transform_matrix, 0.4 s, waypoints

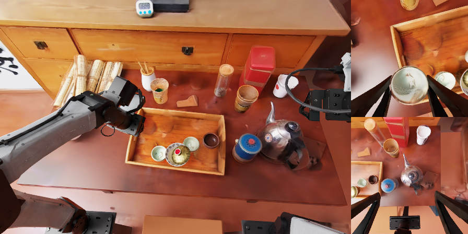R 268 -349 312, 47 0 -88, -1 -100 -1, 98. L 310 172 113, 33 -12 -94, -30 -95 1, 61. Camera -17 -1 709, 53 4 -85, 5 -100 -1
right matrix: 0.884 -0.007 0.467 0.268 -0.009 -1.000 0.002 -0.349 0.467 -0.006 -0.884 0.312; gripper: 0.098
left matrix: 0.895 -0.302 0.329 0.310 -0.279 -0.953 -0.115 0.172 0.349 0.011 -0.937 0.113; gripper: 0.061

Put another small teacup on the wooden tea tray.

right matrix: 0.884 -0.006 0.468 0.268 -0.008 -1.000 0.003 -0.349 0.468 -0.006 -0.884 0.312
left matrix: 0.809 -0.485 0.333 0.376 -0.447 -0.875 -0.188 0.056 0.382 0.003 -0.924 0.096; gripper: 0.058
